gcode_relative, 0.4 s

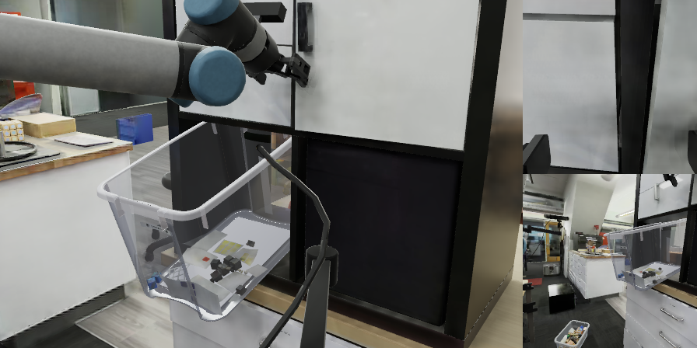R 758 -151 454, 86 10 -50, 12 -99 0, 85. Camera -113 -741 570, 77 57 -28, 59 -80 0

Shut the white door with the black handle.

G91 G1 X4.7 Y0.7 Z-0.1 A0.0 B0.0 C0.0 S85.0
